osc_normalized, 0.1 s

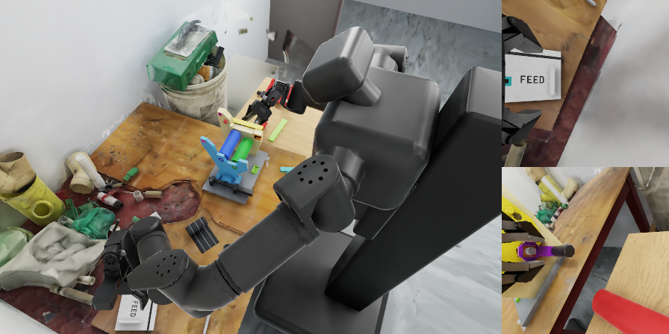R 392 -214 92, 35 71 -61, -83 -6 -55, 30. L 397 531 84, -17 48 -86, 89 44 7, 85. Camera -1 540 1028, 25 -52 -82, -90 -44 0

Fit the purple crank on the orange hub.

[0.000, 0.000, 0.000, -0.003, 0.023, -0.002, 1.00, 0.000, 0.000, 0.000, 0.000, 0.000, 0.000, -0.58]
